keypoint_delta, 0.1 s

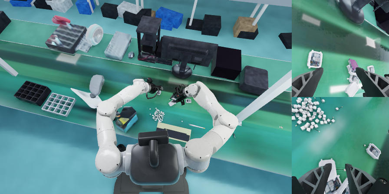R 192 1140 618, -56 83 9, -33 -32 89, 26. L 83 1105 690, 64 70 33, 77 -60 -21, 57. Camera 1211, -2 87 49, 100 2 0

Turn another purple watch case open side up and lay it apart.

R490502501537519473513510519 L496498501508491497505501498
